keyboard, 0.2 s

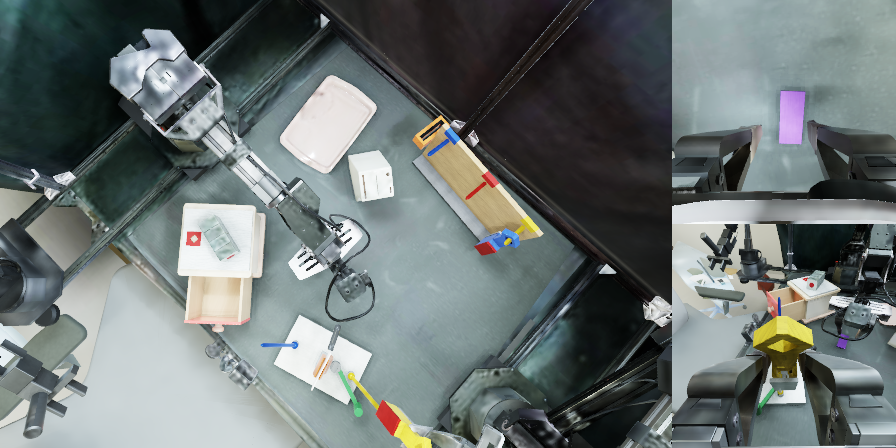R 119 613 -241, -83 35 44, 48 1 88, 22. L -17 834 60, 5 100 -4, -81 2 -58, 41. Camera 885, 0 99 14, 100 0 0

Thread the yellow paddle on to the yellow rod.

R> a1 f3 s1 k1 j1 x22 L> a4 f4 w3 i1 e1 j1
